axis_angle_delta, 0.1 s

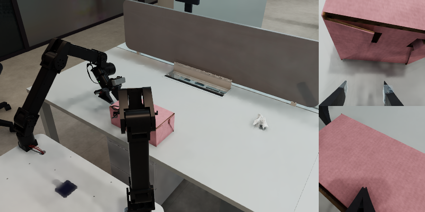R 331 -17 110, 68 46 -57, 56 -83 0, 0. L 402 175 49, -16 -74 -65, -98 2 21, 44. Camera -411 -663 833, 67 48 -57, 58 -81 0

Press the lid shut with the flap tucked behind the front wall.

left position: 0.0 0.0 0.0; rotation: -0.82 -0.31 -0.49 0.1; gripper: 4.4
